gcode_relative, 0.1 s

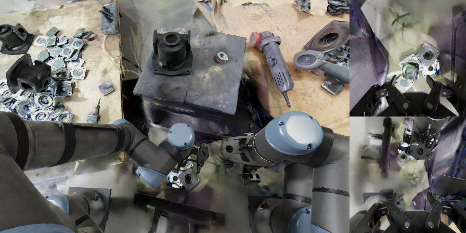R 179 -200 260, -1 0 -100, 100 0 -1, 88. L 222 -3 79, 0 0 -100, -97 26 1, 88. Camera 72 -1 871, 40 4 -92, 4 -100 -2

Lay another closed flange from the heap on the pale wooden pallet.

T2 G91 G1 X0.2 Y-0.3 Z-5.7 A0.0 B0.0 C0.0 S87.5
